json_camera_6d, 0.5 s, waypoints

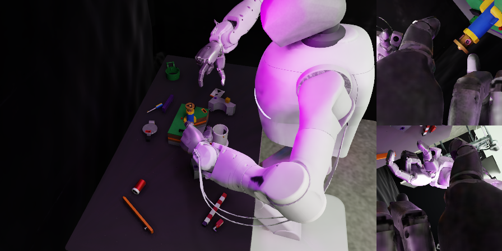R 91 -167 1181, 3 98 17, 93 -9 36, 80, tips -61 -47 202, -59 -143 201, -28 -77 98, -6 -78 91, 12 -85 82. L 46 10 1143, 27 -21 94, -95 -17 24, 53, tips -53 66 198, -52 129 199, -26 79 99, -6 81 93, 13 87 83. Camera 994, 0 -69 -72
{"right": {"position": [0.091, -0.167, 1.181], "rotation": [-0.366, -0.149, 0.919, 0.930, -0.092, 0.355], "gripper": 0.080, "thumb": [-0.061, -0.047, 0.202], "index": [-0.059, -0.143, 0.201], "middle": [-0.028, -0.077, 0.098], "ring": [-0.006, -0.078, 0.091], "little": [0.012, -0.085, 0.082]}, "left": {"position": [0.046, 0.010, 1.143], "rotation": [-0.112, 0.963, 0.246, -0.955, -0.173, 0.241], "gripper": 0.053, "thumb": [-0.053, 0.066, 0.198], "index": [-0.052, 0.129, 0.199], "middle": [-0.026, 0.079, 0.099], "ring": [-0.006, 0.081, 0.093], "little": [0.013, 0.087, 0.083]}}

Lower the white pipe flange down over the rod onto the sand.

{"right": {"position": [0.132, 0.002, 1.233], "rotation": [-0.467, -0.179, 0.866, 0.840, -0.395, 0.372], "gripper": 0.083, "thumb": [-0.061, -0.048, 0.202], "index": [-0.059, -0.142, 0.201], "middle": [-0.028, -0.077, 0.098], "ring": [-0.006, -0.078, 0.091], "little": [0.012, -0.085, 0.082]}, "left": {"position": [0.046, 0.010, 1.143], "rotation": [-0.111, 0.963, 0.246, -0.955, -0.172, 0.242], "gripper": 0.055, "thumb": [-0.053, 0.067, 0.198], "index": [-0.051, 0.129, 0.199], "middle": [-0.026, 0.079, 0.099], "ring": [-0.006, 0.081, 0.093], "little": [0.013, 0.087, 0.083]}}
